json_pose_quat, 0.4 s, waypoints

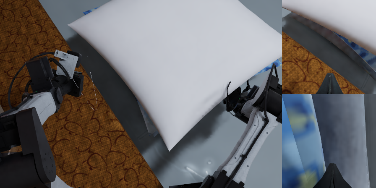R 400 -385 172, 74 20 -64, -63 -12 -77, 0. L 418 176 461, 59 -33 -73, -43 -90 6, 0. Camera 57 -4 1264, 32 -2 -95, -11 -99 -2
{"right": {"position": [0.400, -0.385, 0.172], "rotation": [0.344, -0.705, 0.569, -0.247], "gripper": 0.000}, "left": {"position": [0.418, 0.176, 0.461], "rotation": [0.107, 0.910, -0.195, 0.350], "gripper": 0.000}}

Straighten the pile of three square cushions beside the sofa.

{"right": {"position": [0.438, -0.381, 0.199], "rotation": [0.393, -0.725, 0.503, -0.258]}, "left": {"position": [0.452, 0.148, 0.403], "rotation": [0.140, 0.867, -0.264, 0.398]}}
